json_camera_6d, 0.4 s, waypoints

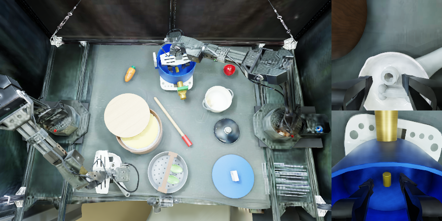R 53 -195 972, -1 18 98, -99 16 -4, 43. L -220 226 848, 19 6 98, 3 100 -6, 40. Camera 924, 0 -29 -96
{"right": {"position": [0.053, -0.195, 0.972], "rotation": [0.164, 0.970, -0.177, -0.986, 0.160, -0.041], "gripper": 0.043}, "left": {"position": [-0.220, 0.226, 0.848], "rotation": [0.982, -0.036, -0.184, 0.025, 0.998, -0.063], "gripper": 0.040}}

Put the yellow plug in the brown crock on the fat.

{"right": {"position": [0.056, -0.193, 0.979], "rotation": [0.161, 0.970, -0.185, -0.987, 0.157, -0.033], "gripper": 0.000}, "left": {"position": [-0.222, 0.217, 0.819], "rotation": [0.984, -0.025, -0.177, 0.016, 0.999, -0.050], "gripper": 0.041}}
